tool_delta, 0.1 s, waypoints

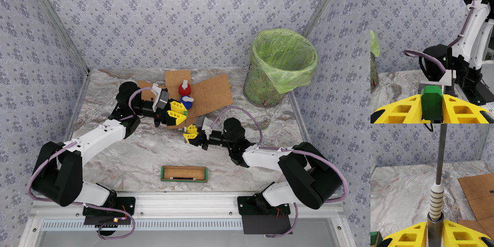R 4 690 356, -96 14 26, 26 -2 97, 13. L -11 560 361, 98 1 -18, -18 -2 -98, 17. Camera 853, -1 87 50, 100 1 0

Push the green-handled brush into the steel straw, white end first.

R486499500501495504487 L509501500499502507484
